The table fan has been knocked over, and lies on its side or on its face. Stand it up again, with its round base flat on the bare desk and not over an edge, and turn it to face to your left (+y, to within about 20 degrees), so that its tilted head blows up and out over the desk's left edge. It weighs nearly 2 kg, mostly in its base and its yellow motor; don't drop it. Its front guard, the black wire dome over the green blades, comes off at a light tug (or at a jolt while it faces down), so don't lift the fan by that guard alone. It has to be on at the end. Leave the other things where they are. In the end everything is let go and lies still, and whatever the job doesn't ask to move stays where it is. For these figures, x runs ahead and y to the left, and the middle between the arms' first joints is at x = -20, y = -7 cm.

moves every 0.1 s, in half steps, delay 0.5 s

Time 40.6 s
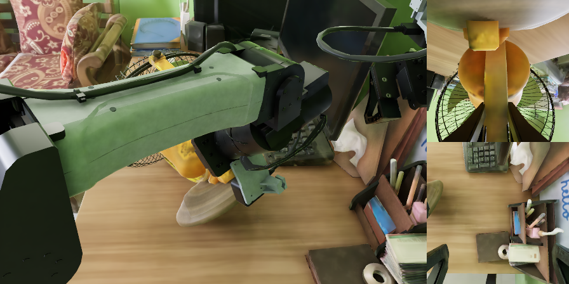C541 R564567340496589545600502504098 L496593354459569560425512435021

L477538478475500514490
L481538476472500511490
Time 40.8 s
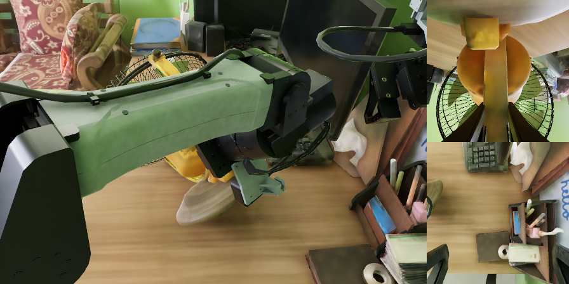C541 R564567340496589545600502504098 L496593355455563563425511435021

L481538476472500511490
L481538476472500511490
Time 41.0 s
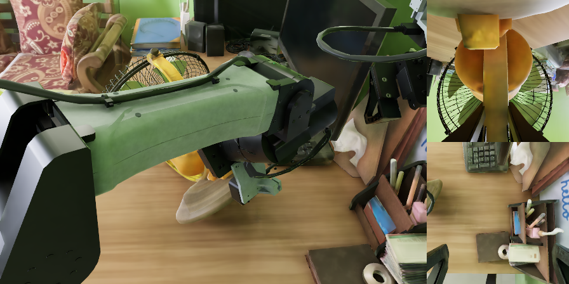C541 R564567340496589545600502504098 L495593356451558565425511435021

L481538476472500511490
L481540476472500511490
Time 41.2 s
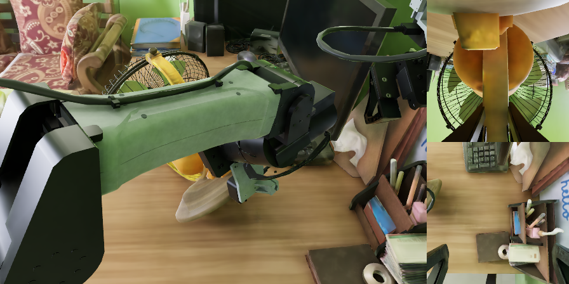C541 R564567340496589545600502504098 L494592357449555567425510435021

L481538476472500511490
L481538476470500510490
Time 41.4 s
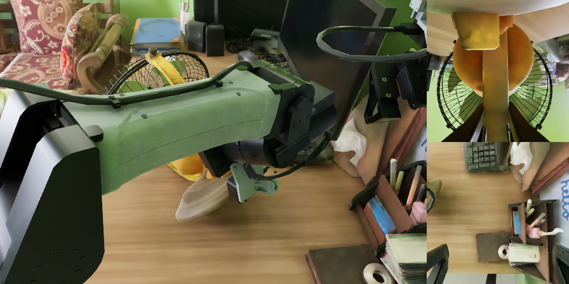C541 R564567340496589545600502504098 L494592357449555567425510435021

L500500500500500500490
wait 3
L502504484502508504490
L506506469508514506490
L524514455508520513490
L547520448502526517490
L559526455492526527490
L564528461484526531490
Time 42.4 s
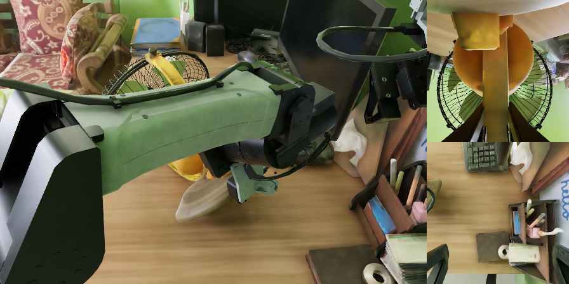C541 R564567340496589545600502504098 L494592357449553568425510435021

L564530465479526532490
L558530466474526531490
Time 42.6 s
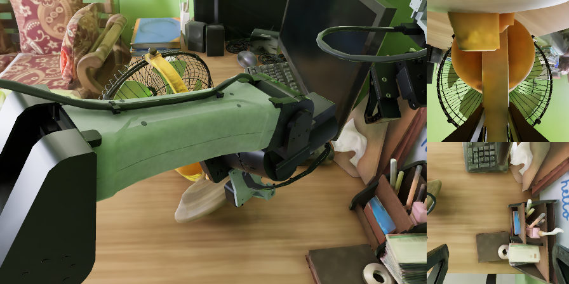C541 R564567340496589545600502504098 L494592356449547572423512437021

L543540453474530525490
L531548438476534519490
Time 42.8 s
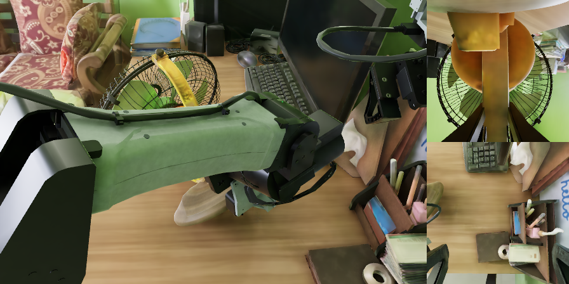C541 R564567340496589545600502504098 L497593353450539577419509442021

L513560422477536510490
L497564418476534499490
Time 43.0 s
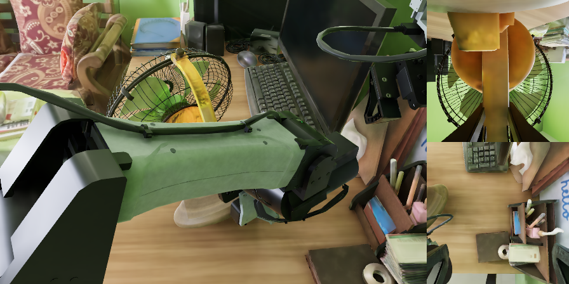C541 R564567340496589545600502504098 L501594352450533580415501447021

L489566429472530494490
L486564442470524493490
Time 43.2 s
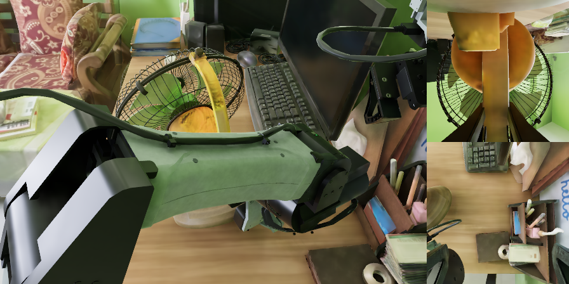C541 R564567340496589545600502504098 L504595351451528583413494451021

L492552461471518496490
L491552468467516498490
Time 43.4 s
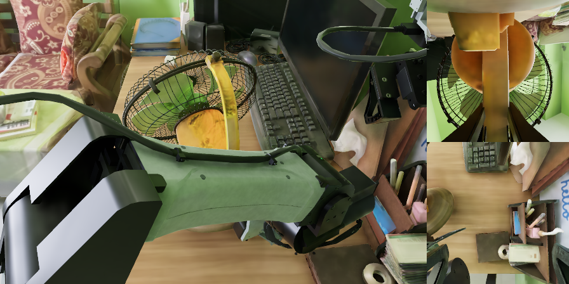C541 R564567340496589545600502504098 L506598346457523587410492458021

L490552473467516498490
L489554472464516498490
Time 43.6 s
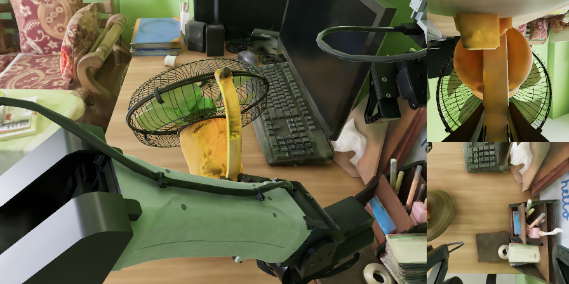C541 R564567340496589545600502504098 L505602339464522591407494465021

L491552476463514500490
L494554478462514501490
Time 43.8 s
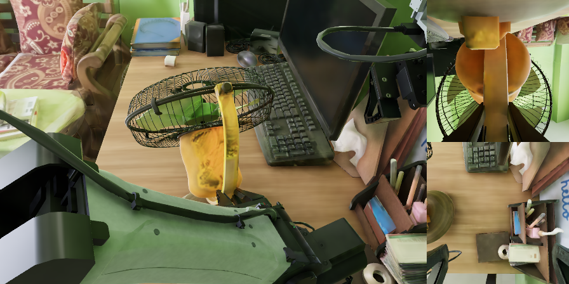C541 R564567340496589545600502504098 L504604336468522592405496468021

L494554481463514502490
L493556480462514501490
